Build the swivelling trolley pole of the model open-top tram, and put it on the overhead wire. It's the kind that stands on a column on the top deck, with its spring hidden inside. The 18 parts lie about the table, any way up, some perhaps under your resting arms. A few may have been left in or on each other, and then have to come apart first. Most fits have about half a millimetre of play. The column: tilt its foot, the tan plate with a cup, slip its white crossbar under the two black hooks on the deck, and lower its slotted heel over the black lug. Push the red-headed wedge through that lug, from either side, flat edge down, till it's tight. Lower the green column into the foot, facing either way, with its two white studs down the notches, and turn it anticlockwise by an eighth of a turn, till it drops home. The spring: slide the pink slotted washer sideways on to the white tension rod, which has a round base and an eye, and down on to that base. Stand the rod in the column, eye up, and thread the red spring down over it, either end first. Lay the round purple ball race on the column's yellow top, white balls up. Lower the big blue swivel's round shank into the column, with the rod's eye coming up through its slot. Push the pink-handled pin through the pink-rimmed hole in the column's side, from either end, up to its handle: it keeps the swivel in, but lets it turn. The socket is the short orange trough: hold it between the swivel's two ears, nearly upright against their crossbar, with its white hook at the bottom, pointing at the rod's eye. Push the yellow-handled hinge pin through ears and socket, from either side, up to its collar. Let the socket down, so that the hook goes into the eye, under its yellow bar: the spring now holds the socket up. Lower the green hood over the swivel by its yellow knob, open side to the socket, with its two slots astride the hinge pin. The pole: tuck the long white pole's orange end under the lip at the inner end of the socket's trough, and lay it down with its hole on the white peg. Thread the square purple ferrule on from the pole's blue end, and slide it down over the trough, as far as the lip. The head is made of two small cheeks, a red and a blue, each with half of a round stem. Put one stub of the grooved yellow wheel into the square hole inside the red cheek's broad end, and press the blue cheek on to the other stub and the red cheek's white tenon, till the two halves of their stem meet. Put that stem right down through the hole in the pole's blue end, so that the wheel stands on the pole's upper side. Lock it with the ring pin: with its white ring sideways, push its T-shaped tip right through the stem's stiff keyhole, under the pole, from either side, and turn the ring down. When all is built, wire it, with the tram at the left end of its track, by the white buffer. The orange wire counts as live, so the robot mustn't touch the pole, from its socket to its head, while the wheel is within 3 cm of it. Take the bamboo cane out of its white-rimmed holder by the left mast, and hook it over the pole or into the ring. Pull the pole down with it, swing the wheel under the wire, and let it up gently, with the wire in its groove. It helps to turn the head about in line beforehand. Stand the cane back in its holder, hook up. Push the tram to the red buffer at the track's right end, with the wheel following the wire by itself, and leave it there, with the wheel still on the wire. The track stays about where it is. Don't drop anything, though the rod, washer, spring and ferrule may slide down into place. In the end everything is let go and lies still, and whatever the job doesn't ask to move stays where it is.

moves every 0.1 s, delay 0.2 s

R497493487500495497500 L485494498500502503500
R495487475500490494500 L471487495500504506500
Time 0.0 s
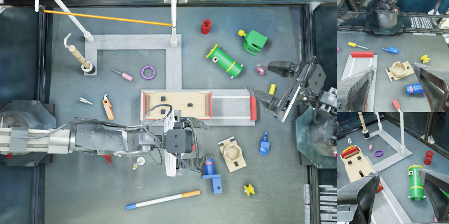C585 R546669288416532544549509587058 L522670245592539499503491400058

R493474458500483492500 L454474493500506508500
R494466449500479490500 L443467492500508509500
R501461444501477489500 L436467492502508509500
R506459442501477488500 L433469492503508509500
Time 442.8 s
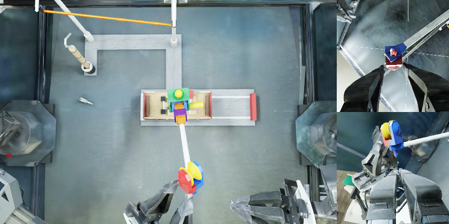C585 R521618222403507524520582554000 L502612230547477585439562550025

L500503498501499501490
L501505494504500501490
L501507491505500501490
L501507491506500501490
L501508492506500502490
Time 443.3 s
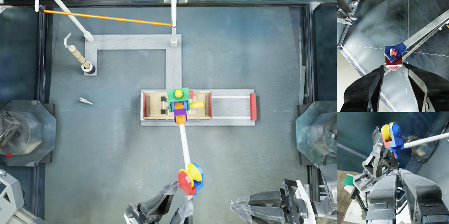C585 R521618222403507524520582554000 L502612229547476585439561551025

L501509492506500502490
L500507495504499502490
L500507495504499502490
L501506495505499502490
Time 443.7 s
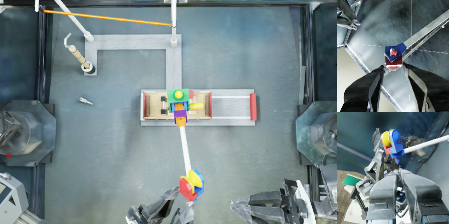C585 R521618222403507524520582554000 L502614227547472584439558554025

L501506495505500502490
L500507495505500502490
L500508495505499502490
L500508495504499502490
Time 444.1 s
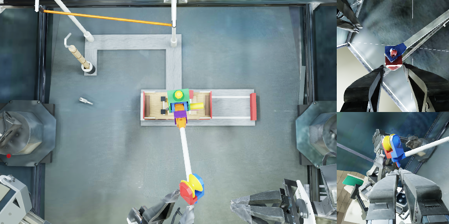C585 R521618222403507524520582554000 L502616225547469583439556556025

L500505497503499502490
L500503499
L500502501
L500502501
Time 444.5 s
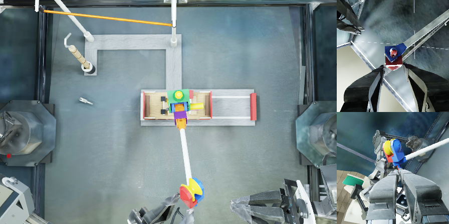C585 R521618222403507524520582554000 L502617223547467582438554557025

L500502501
L501502501
L500502501
hold
hold
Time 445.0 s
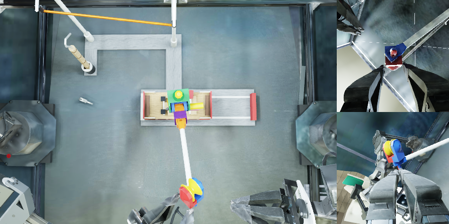C585 R521618222403507524520582554000 L502618223547466582438553558025

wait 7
L500499500500500500514
L500500500500500500505
hold
hold
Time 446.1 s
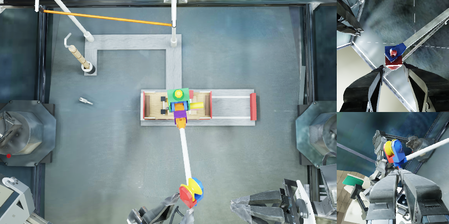C585 R521618222403507524520582554000 L502618223547466582437552558029

hold
hold
hold
L500499500500500500515
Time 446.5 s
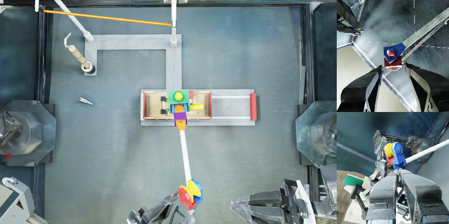C585 R521618222403507524520582554000 L502618223547466582437552558030

L500500500500500500515
L500500500500500500509
hold
hold
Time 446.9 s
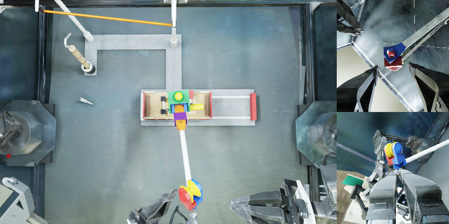C585 R521618222403507524520582554000 L502618223547466582437552558044

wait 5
L497502495
L494504490
L492505486
L492506484
L493505486
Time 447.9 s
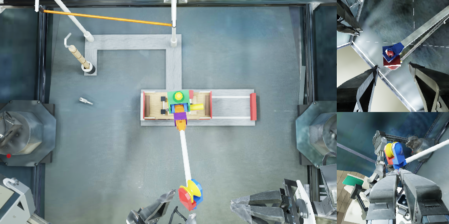C585 R521618222403507524520582554000 L501619222546466582437552557044

L496503491
L496501493
L496501493
L495501492
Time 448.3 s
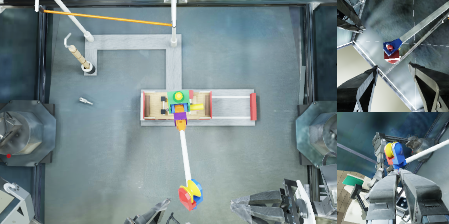C585 R521618222403507524520582554000 L500620219547466582437551558044

L495502490
L496501492
L498500495
L499498497
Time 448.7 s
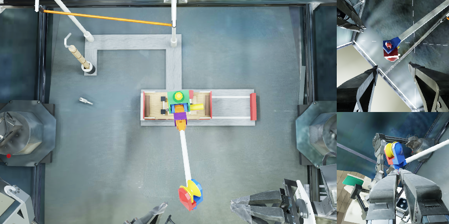C585 R521618222403507524520582554000 L498621217547466582436551558044

L499498498
L499497498
L499498498
L499498498
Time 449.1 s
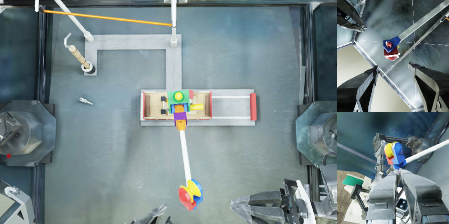C585 R521618222403507524520582554000 L498622216547466581436551558044

hold
hold
hold
hold
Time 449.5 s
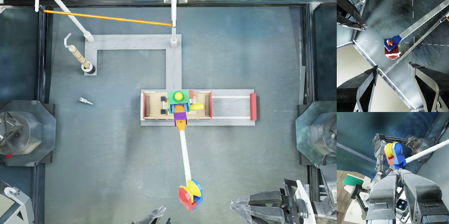C585 R521618222403507524520582554000 L498621215547466582437552558044

R502499496502492502500 L499492510502503499500
R505499490505484503500 L499484520504506499500
R512499485509474505500 L496474534506511498500
R517499483512469507500 L494467546507513496500
R525502479515467507500 L493471552507516498500
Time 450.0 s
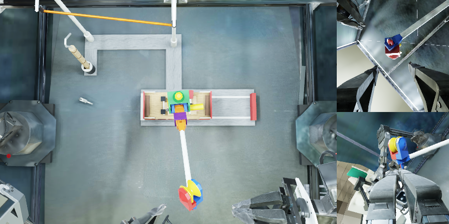C585 R522618219401504512511580559000 L498619217552464578440549563044

R530505478518467507500 L492478552507518500500
R537507478522468507500 L492493550507520506506
R540510480524470506500 L493506549507521510506
R544513483527472505500 L493527548506522518505
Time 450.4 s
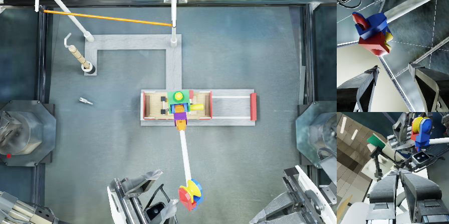C585 R530617212404497472478567571000 L496610234565457562455545577045

R547515485528473504500 L493543548505523523500
R551517490528475502500 L490557543501522527500
R553518493528477500500 L487566540497519530500
R555520498529478498500 L482571535492515531500
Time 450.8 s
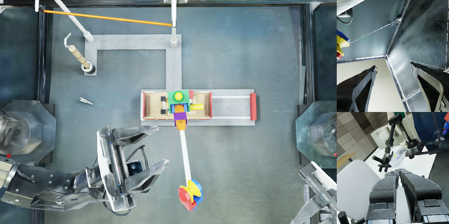C585 R545621207419506442448539576000 L493617250587470538472533590051

R557516502529479497500 L478573533490512532500
R552512506525483495500 L473573530487508533505
R548510507521486494500 L469574529485504534505
R529503504511491496500 L464572526483500535500
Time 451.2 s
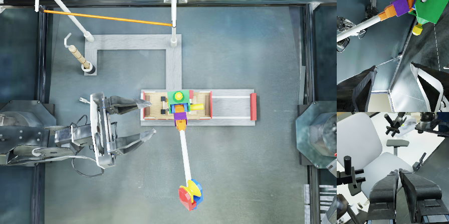C585 R562628206435528430431516570000 L488634260598499522479533592051

R513498501503496498500 L460571525482498535500
R502495499 L455567524482495535500
R501493496 L451567522482493536500
R501494495 L448564521481491537500
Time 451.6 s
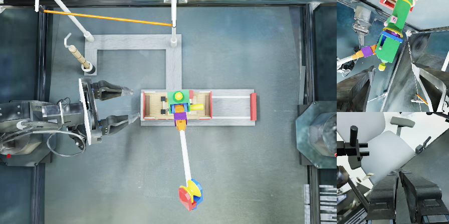C585 R574631209445546430423506564000 L477655269591539515469538587055

R500494495 L446560519480489537500
R500495496 L444554517479487537500
R499497497 L442551514478487537500
R499499499 L442546510477486536500
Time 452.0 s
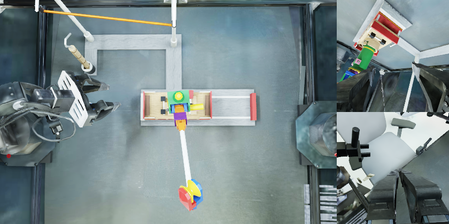C585 R575630208445544429423506563000 L457678277561579509443536574055

L443543507475485535500
L451539502472484532500
L458535499470482530500
L474531494477487520500
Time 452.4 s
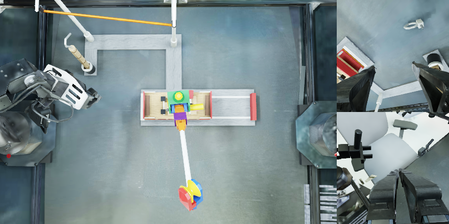C585 R575630208446544428422508563000 L438692281524597493420524555055

L488529490486492510500
L496520490492496504500
L497513491495497503500
L496508492496498502500
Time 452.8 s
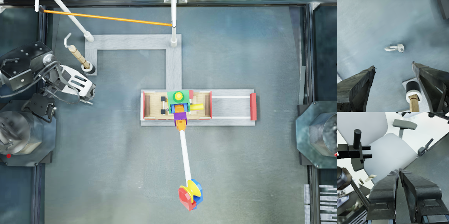C585 R574630208446544428423507563000 L430701282506597475410516540055

L495507492496498502500
L495506492495498502500
L496506492495498502500
L497504494497499502500
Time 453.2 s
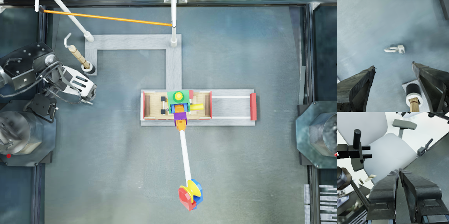C585 R574630208446544428423507563000 L430703281506596474409516539055

L497503496
L498502498
hold
hold
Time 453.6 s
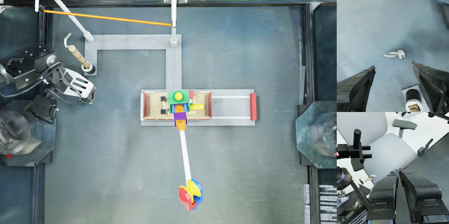C585 R574630208446544428423507563000 L429704280505596471409516538055

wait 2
L499504498
L500508497502500499500
L500511496503500499500
L500512495503501499500
L501508496
